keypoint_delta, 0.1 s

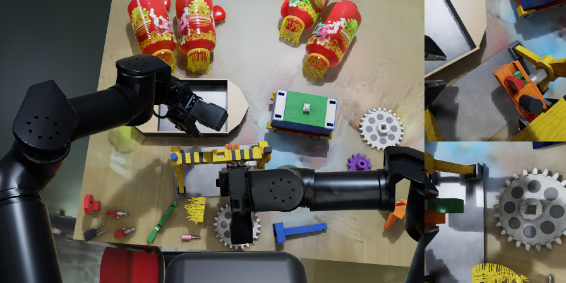R 56 1057 166, -1 96 26, -100 1 -6, 36. L -33 1059 298, 31 93 -17, -52 2 -86, 24. Camera 1162, 0 97 24, 100 0 0

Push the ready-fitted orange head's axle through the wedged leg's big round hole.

R511500500464500498536500502 L500500500497500496502500504
